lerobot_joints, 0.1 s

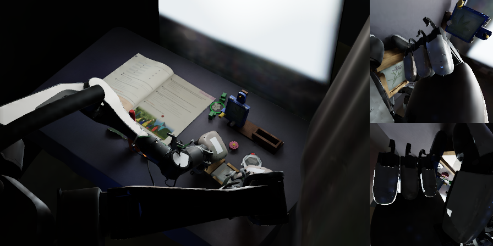R joints -60 -59 51 -114 -55 65, 376 -296 11, 2 21 -98, -99 11 0, 14, tips 22 88 73, 24 49 78, 9 71 10, 26 66 -2, 39 65 -17. L joints 30 -119 80 91 72 -16, 406 -107 9, -3 -19 -98, 98 -18 1, 14, tips 37 -83 74, 36 -39 78, 25 -66 19, 40 -65 2, 52 -63 -12. Camera -208 -462 1119, 51 36 -79, 58 -82 0
{"right_j1.pos": -60.2, "right_j2.pos": -58.6, "right_j3.pos": 51.5, "right_j4.pos": -114.3, "right_j5.pos": -55.3, "right_j6.pos": 65.5, "right_grip.pos": 15, "right_thumb_x.pos": 22.1, "right_thumb_y.pos": 87.8, "right_thumb_z.pos": 72.5, "right_index_x.pos": 23.6, "right_index_y.pos": 49.2, "right_index_z.pos": 78.4, "right_middle_x.pos": 9.2, "right_middle_y.pos": 71.0, "right_middle_z.pos": 9.9, "right_ring_x.pos": 25.7, "right_ring_y.pos": 65.6, "right_ring_z.pos": -2.2, "right_little_x.pos": 39.0, "right_little_y.pos": 65.4, "right_little_z.pos": -17.3, "left_j1.pos": 30.1, "left_j2.pos": -119.0, "left_j3.pos": 80.1, "left_j4.pos": 91.4, "left_j5.pos": 71.6, "left_j6.pos": -15.7, "left_grip.pos": 14, "left_thumb_x.pos": 37.0, "left_thumb_y.pos": -83.3, "left_thumb_z.pos": 73.9, "left_index_x.pos": 35.6, "left_index_y.pos": -39.3, "left_index_z.pos": 78.1, "left_middle_x.pos": 25.4, "left_middle_y.pos": -66.2, "left_middle_z.pos": 18.8, "left_ring_x.pos": 39.5, "left_ring_y.pos": -65.0, "left_ring_z.pos": 2.1, "left_little_x.pos": 52.3, "left_little_y.pos": -62.8, "left_little_z.pos": -11.8}

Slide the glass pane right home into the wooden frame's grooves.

{"right_j1.pos": -59.7, "right_j2.pos": -58.3, "right_j3.pos": 51.5, "right_j4.pos": -113.4, "right_j5.pos": -55.0, "right_j6.pos": 64.5, "right_grip.pos": 13, "right_thumb_x.pos": 22.1, "right_thumb_y.pos": 87.9, "right_thumb_z.pos": 72.6, "right_index_x.pos": 23.6, "right_index_y.pos": 49.2, "right_index_z.pos": 78.4, "right_middle_x.pos": 9.2, "right_middle_y.pos": 71.0, "right_middle_z.pos": 9.9, "right_ring_x.pos": 25.7, "right_ring_y.pos": 65.6, "right_ring_z.pos": -2.2, "right_little_x.pos": 39.0, "right_little_y.pos": 65.4, "right_little_z.pos": -17.2, "left_j1.pos": 29.5, "left_j2.pos": -120.2, "left_j3.pos": 81.1, "left_j4.pos": 91.1, "left_j5.pos": 71.8, "left_j6.pos": -15.4, "left_grip.pos": 12, "left_thumb_x.pos": 37.0, "left_thumb_y.pos": -83.5, "left_thumb_z.pos": 74.0, "left_index_x.pos": 35.6, "left_index_y.pos": -38.7, "left_index_z.pos": 78.3, "left_middle_x.pos": 25.4, "left_middle_y.pos": -66.2, "left_middle_z.pos": 18.8, "left_ring_x.pos": 39.5, "left_ring_y.pos": -65.0, "left_ring_z.pos": 2.1, "left_little_x.pos": 52.3, "left_little_y.pos": -62.8, "left_little_z.pos": -11.8}
